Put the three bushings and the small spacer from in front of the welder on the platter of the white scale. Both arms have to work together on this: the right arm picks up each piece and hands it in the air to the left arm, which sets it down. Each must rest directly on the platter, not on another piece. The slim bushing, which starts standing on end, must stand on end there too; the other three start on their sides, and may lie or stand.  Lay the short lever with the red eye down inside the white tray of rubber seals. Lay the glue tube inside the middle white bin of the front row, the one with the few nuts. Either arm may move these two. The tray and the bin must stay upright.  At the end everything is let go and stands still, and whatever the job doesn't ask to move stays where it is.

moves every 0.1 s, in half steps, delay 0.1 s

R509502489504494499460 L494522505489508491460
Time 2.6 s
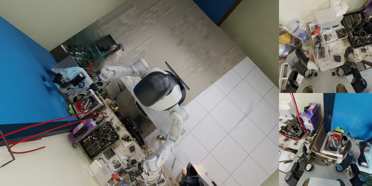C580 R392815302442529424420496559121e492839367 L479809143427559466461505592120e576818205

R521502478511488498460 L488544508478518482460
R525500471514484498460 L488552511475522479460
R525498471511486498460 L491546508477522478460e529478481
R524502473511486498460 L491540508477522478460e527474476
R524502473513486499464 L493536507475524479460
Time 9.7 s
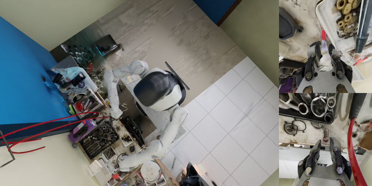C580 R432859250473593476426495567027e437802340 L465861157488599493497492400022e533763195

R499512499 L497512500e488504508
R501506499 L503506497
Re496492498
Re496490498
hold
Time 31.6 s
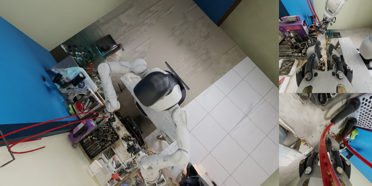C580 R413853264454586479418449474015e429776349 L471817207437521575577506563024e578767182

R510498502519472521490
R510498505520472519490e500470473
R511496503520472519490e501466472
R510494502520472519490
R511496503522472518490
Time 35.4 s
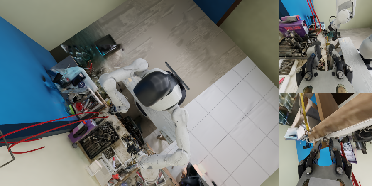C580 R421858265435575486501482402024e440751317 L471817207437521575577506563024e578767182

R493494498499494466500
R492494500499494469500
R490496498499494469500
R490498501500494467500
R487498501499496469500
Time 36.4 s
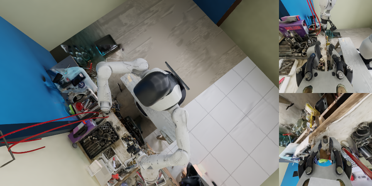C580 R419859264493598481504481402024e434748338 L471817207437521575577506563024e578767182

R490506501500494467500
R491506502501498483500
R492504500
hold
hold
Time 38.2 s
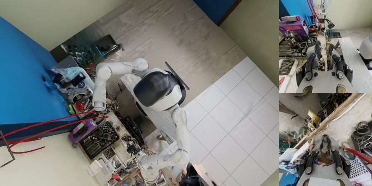C580 R418860265511598481504481402014e433750338 L471817207437521575577506563024e578767182

R520438492495508494490
R542442489489516488490
R556454490488520487490
R560464488488520484490
R563468486488520481490e505484526
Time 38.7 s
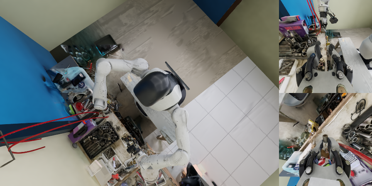C580 R426848263516595474490475404014e434745345 L471817207437521575577506563024e578767182

R559468481488520481490e505484520
R553470475489520483490
R551470467489520483490
R546468458491518481490
R540470452490518480490
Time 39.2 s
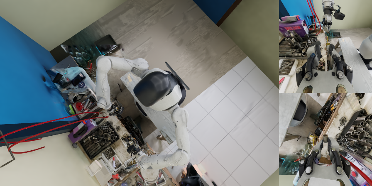C580 R441840257526588461467470411014e434743348 L471817207437521575577506563024e578767182

R535474443491516481490
R531478442494516481490
R527478437494514481490e494522476
R525480439492514480490e492526477
R529478440494514479490
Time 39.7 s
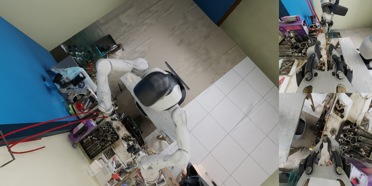C580 R449834243535579450449472419014e434745343 L471817207437521575577506563024e578767182

R529478440495514480490
R529476440494512479490
R532476443494512479490e497526476
R534474445495514477490e495528477
R536474445495512474490
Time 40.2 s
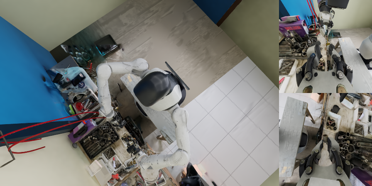C580 R457828228543569442434480427014e433750336 L471817207437521575577506563024e578767182

R521486467498506486490
R520488471498506489490
R523484468498508483490
R525482469498506483490
R512490481499504493490
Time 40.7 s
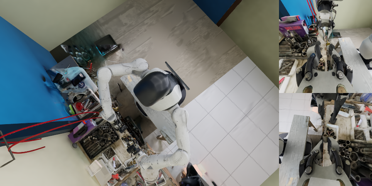C580 R464824219550560437427490433014e433753332 L471817207437521575577506563024e578767182

R511492485499502493490
R512492484500504492490e497516494
R513492485499504493490
R512492486499502493490
R509492489499502493490
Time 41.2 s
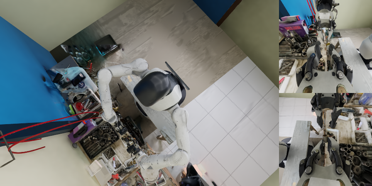C580 R467822216552556436424495435014e433756329 L471817207437521575577506563024e578767182

R509492489499502493490
R508494488499502496490
R508494488499502496490
R505494493
R500498497
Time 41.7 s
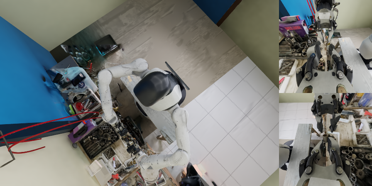C580 R469820213553554435423498436014e434756328 L471817207437521575577506563024e578767182

hold
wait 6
L497502506
L495504510
L495506515
L495506515
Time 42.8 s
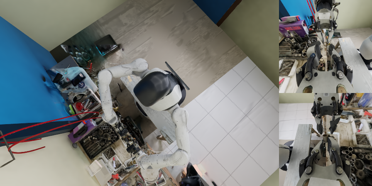C580 R469820213553553434423498436014e434757328 L470817208437521575577506564024e577767182

L495506515e489486500
L495506513e486482499
L498504507
hold
hold
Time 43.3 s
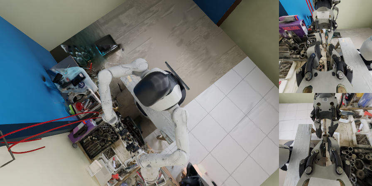C580 R469820213553553434423498436014e434757328 L469818210437521575577506563024e575765182

hold
L500498500500500500477
L500498500500500500477
L500500500500500500487
L501500501500500500487
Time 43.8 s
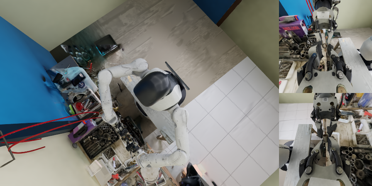C580 R469820213553553434423498436014e434757328 L469818210437521575577506563015e575765182

L500500500500500500487
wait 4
R500500500500500500514
R500500500500500500508
R500500500500500500505
hold
hold
hold
R496496504 L514498482500498500490
R493492510 L526494466500496497490
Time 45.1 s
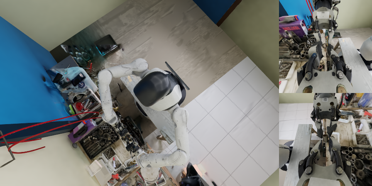C580 R469820213553553434423498436022e434756328 L470818210437521575577506563015e576765182

R479494527501498510500 L528498453498490491490
R468498545502494520500 L525504453495488488490
R462512551504492529500 L526508454493486487490
R464522547506490533500 L525508453494484484490e531474504
R467526547504488534500e496492528 L526506454494484484490e529472506
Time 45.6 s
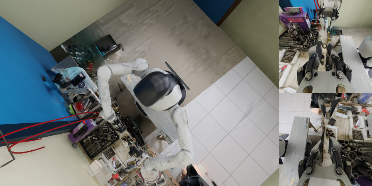C580 R463821221547562437427488433022e433752335 L476819198432529568571501571015e583762182

R465526548506488536500e496496531 L526506454492484486490
R470524547506486533500 L526506454495484486490
R471524548507484531500 L525506456495484486490
R471528554508486533500 L523508454495482486490
R472526555510486534500 L523506454493482487490
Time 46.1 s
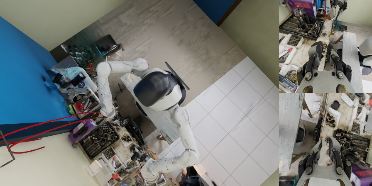C580 R454827233532577446442471424022e432750341 L483821186428542555559495580015e591758184

R473526557511484533500 L525506453493482487490
R475526558513482532500e499498525 L525506453495482488490
R476526563514482530500e497502527 L525506453495482488490
R482524560512482527500 L523506454495482488490
R479524560514482528500 L523506454495482488490
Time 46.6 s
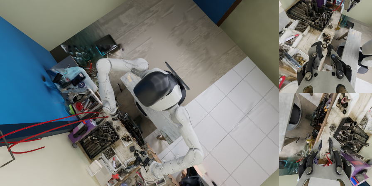C580 R447833247515589458465465413022e433747347 L490823174426553541545493589015e598757186

R478526561517482528500 L525508453495480488490
R475526556517482528500 L525506453495480488490
R474526554517480528500 L525506456496480490490
R470524547519480526500 L523506454495480491490
R467524541520480525500 L525508456496480490490
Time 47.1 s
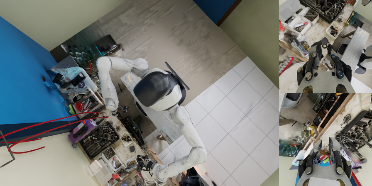C580 R441840261498596472488472405022e434744348 L496825161426562526528494596015e604757189

R463524534520480525500 L525506456496480490490
R462524529522480524500 L523506454495480491490
R458524522524480524500e518468446 L523506454495480491490
R455524516525480521500e524464435 L525506456495480491490
R446520512526480522500 L525506456496480493490
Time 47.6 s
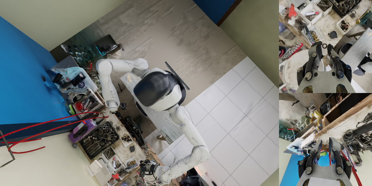C580 R432846267481598489511491401022e436741340 L503827149429570509510496599015e609759191

R444520510526480522500 L523506454496478493490
R452522506525482518500 L523506454496480493490
R459520505523486514500e531486433 L519502464496484496490
R467516503518488511500e537478436 L515502470496486496490
R467508503512490510500 L512502478497490497490
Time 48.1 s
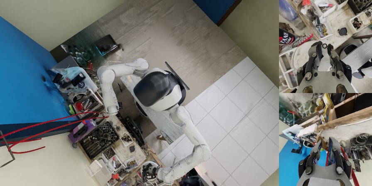C580 R421851268467594505526514404022e441739325 L510829139433574495493500600015e611760192

R474508505510494507500 L509502483497492497490
R481510506508496506500e526490463 L509502483497492497490
R486510505507496505500e533486459 L506500486499494499490
R481504503507496505500 L506500489499494499490
R481506503507498505500 L506502489499494499490
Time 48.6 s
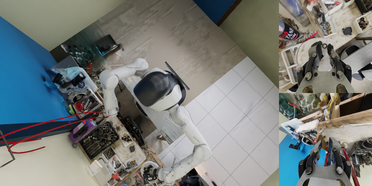C580 R417854269462592510530522407022e447736316 L512830135435575490486502599015e612761192

R484508504507498505500e528494466 L505502490499496499490
R490508504506498503500e534490463 L505502490
R490498504 L505500493
R493498504
hold
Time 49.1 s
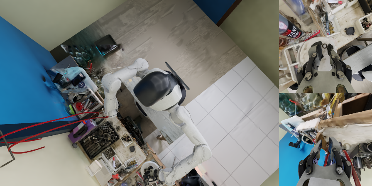C580 R414855269460591512531526409022e451736310 L513830133436576487484503599015e612761192

hold
hold
R499498501500500500489
R500498500500500500489
R500500500500500500493
hold
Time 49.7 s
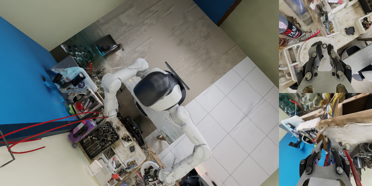C580 R414855269460591512531526409012e451736310 L513830133436576487484503599015e612761192

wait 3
R494508503 L499510501500498500490
R489516502 L499516501
R489518502500498500500 L501520501
R491516502e515502481 L501516501
R494514503e519500477 L503514500500498497490
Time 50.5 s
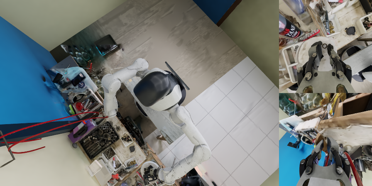C580 R413858269460591512532526409011e451738310 L513832133436576487483503599015e612761192

R489508502 L503514500
R490510501 L501516501
R493512501 L501516501
R497506500 L501510499
Re507498493 L501506499
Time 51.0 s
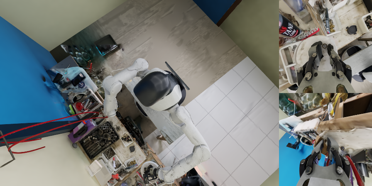C580 R411860270460591512532526409011e452739307 L513834133437576487483503598015e611760192

Re507498493
hold
hold
hold
hold
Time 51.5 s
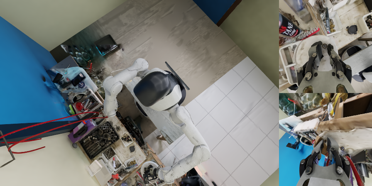C580 R411861270460591512532526409011e453739306 L513835133437576487483503598015e611760192

hold
hold
R499500501500498500490 L500500500501500499514
R499500501500498500490 L500500500501500499511
L500500500500500500508
hold
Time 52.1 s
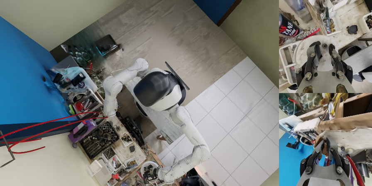C580 R411860270460591512532526409006e453738306 L513835133437577487482503598024e611760192

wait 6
R511482498 L506484500
R523462495 L513470502
R533454489496490496496 L504454510500502503500
R537456485495478491496 L498450521500506503500
R535466485492472488496 L482464533501510504500
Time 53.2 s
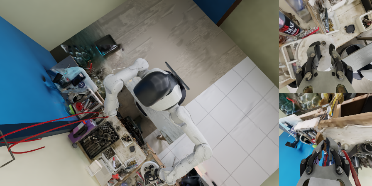C580 R416854269462592508538524411006e456732309 L515830135437577488484502599024e614762193

R533474483491468487496 L470482538503510506500
R532478487492468488496 L468492543501510504500
R533478486491468490496 L470494544501510504500
R533478486489468491496 L470494544504512504500
R532480484489466491496 L470494544504514504500
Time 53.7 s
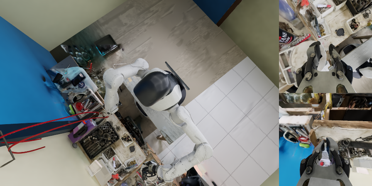C580 R425848264472596490565512425006e457724316 L508826145434575495493500600024e615763194

R532480482489466491496 L471496545503516506500
R532480482489468494496 L472498547504516507500
R532480479487468495496 L474498546504518507500
R534480475487468495496 L474498546504520507500
R532478470487468495496 L474498546504522507500
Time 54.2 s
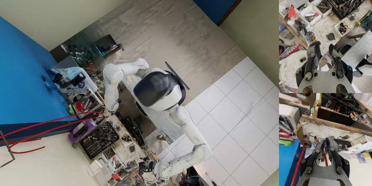C580 R434843259485595473586500449006e457720322 L500824157429570508508496600024e612761192

R534478466486468494496e489498521 L475500544505522509500
R536478462485468495496e486502521 L477500543507522510500
R539478459485468495496 L480500543507522510500
R542478456483468496496 L477500543505524512500e475502488
R539478454483468499496 L477500543505524512500e472504487
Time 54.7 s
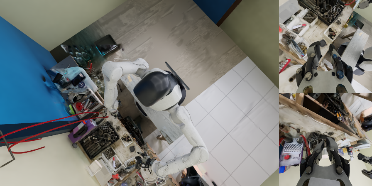C580 R444837250499591459597491478006e455720326 L493823169426562527529493595024e606758189

R539478451483468496496 L475500544507522513500
R539478448483468496496 L475498544505522514500
R538478449482470498496 L475498544505522514500
R536478451479470498496 L475498544507520513500
R536478451479470498496e480522496 L474498543507520513500
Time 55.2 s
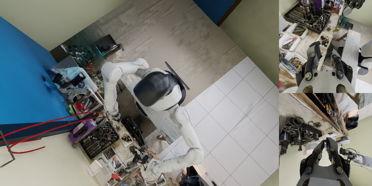C580 R454831238515583447599488509006e454722325 L486822182426550545549494587024e598758186

R533476450480470496496 L474496543505520514500
R532474449478470496496 L474496543505518514500
R529476449476472498496 L475496544505518514500
R529476452476474498496 L474496546505518514500
R529476452476474498496 L473496544506518516500
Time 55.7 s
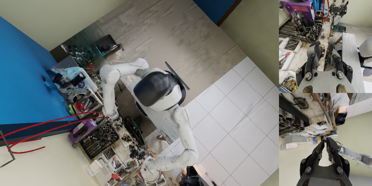C580 R463825227533571438592491538006e450727323 L479820194430537560564497577024e589760183

R518486470486486497496 L482498525504510510500
R515488472487488498496 L485500519504506507500
R518484470485484498496 L483496523502508509500
R517484468485484498496 L482496528502510509500e468498497
R509494481490492498496 L488496514501506507500e475492499
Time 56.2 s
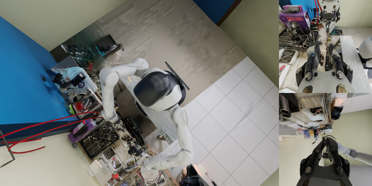C580 R467820219544561434584496553006e447732320 L474819202433528569572501570024e582763182

R509494483490494498496 L493502510500504506500
R511492485490492498496 L491500511501504504500
R509490483490494498496 L491500514501504504500
R508492485492496500496e512500481 L491498511501504504500
R508494485493494498496e517496477 L493498510501504504500e479490500
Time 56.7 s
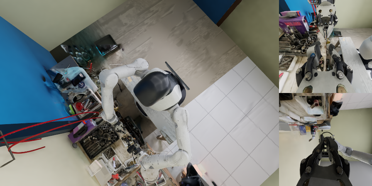C580 R469818215549555432581500559006e446735318 L472819206435524572575503566024e577762182

R505496487494494500496 L493498510501504504500e476486500
R503496489493496501496 L494500508498504504500
R505498493 L496500504
R503498494e512496486
R502500496e510496488
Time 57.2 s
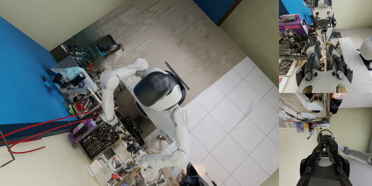C580 R471817213552551432579502562006e448736315 L471818208436521574576505564024e574761182

hold
hold
hold
L496500504500500500493
L491502508500500500493
L490502512
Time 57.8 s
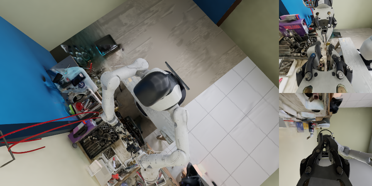C580 R471817213552551432578503562006e449735314 L470818208436521574576505564020e573761182

L491502514
L492500512e483488502
L495500507e486488502
hold
hold
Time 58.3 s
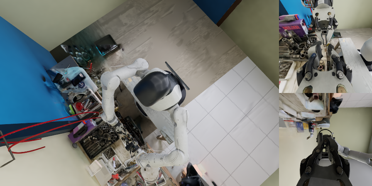C580 R471817213552551432578503562006e449735314 L468819211436521574576505564018e571760182

hold
hold
L500500500500500500483
L500500500500500500483
L500500500500500500493
L500500500500500500495
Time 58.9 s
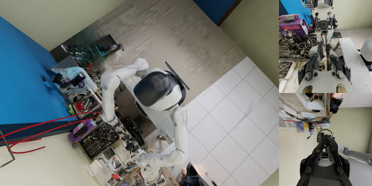C580 R471817213552551432579503562006e449735314 L468819211436521574576505564006e571760182

L500500500500500500495
L500500500500500500495
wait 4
R500498500500498500528
R500500500500498500528
R500500500500500500520
hold
hold
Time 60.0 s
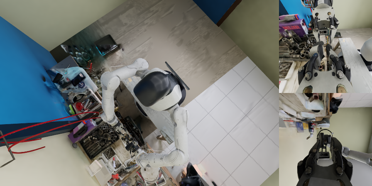C580 R471817213552551432578503562031e449735314 L468819211436521574576505564006e571760182

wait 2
R494494505 L515496478499498499495
R491490511 L532494455497498497495
R486498535505506506500 L537500439493492490495
R482508554511514512500e526444525 L533506435489486485495
R486520565515522516500e540434523 L532506438488484487495
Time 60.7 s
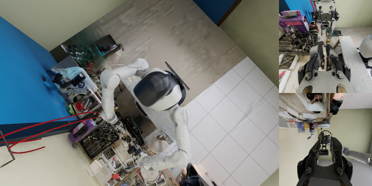C580 R469816217548554431580504560031e450731317 L474819202435527571574504567006e576758182

R493530566519524521500 L532506438489484488495
R493534566520524519500 L534504439491484487495
R489532565518524519500 L534504439491482484495e534474507
R479532563518522519500 L534500439491482484495e534472510
R475532561519522518500 L537498439491482484495
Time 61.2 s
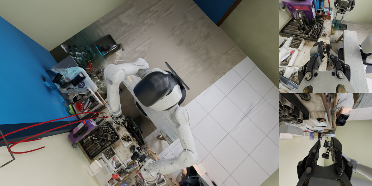C580 R465824232522571433591511541031e460718321 L482821186430542557563501577006e586754184

R465528557516522518500 L537496439491480484495
R464528555515520516500 L535496441494480484495
R457528553515520516500 L535492441494480484495
R455528552515520516500 L537492439494480484495
R453526546513520518500e504498499 L536490442494478484495
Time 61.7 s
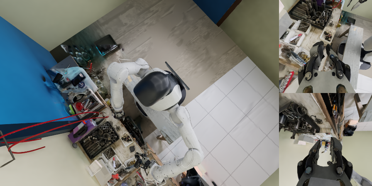C580 R455831246497581442595521525031e466714322 L492820170428556541548498588006e595749186

R451526545513522518500e503502494 L538492441495478483495
R450528540514522515500 L535496441495478483495
R449530539515520516500 L535500438494476481495
R443530533513520518500 L535506438494476481495
R442528529513520518500 L534508439494476481495
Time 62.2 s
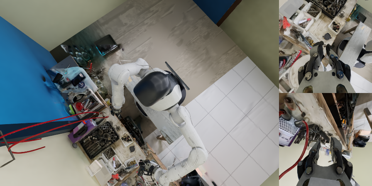C580 R442838255474585455593534510031e468715318 L502820154432569524529495596006e600746189

R439528526515522519500 L534514439494476481495
R438528521513522520500 L534518439495476480495
R440528517512520519500e481534471 L532524441495476480495
R440530517512520519500e474538475 L532526441495476480495e489500497
R467520508507512510500 L521518467498486489495e499508496
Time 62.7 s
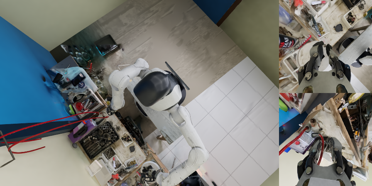C580 R425844261450582472586551497031e467720310 L510824139441581506506497600006e597742190

R473518506508510509500 L514514471499488493495
R461516508508512512500 L517518465498486489495
R461518508508512512500e476530489 L519522464496486487495
R478514509504508507500e472522502 L514514479498492491495
R487514501501504501500 L513514485499494493495e500508497
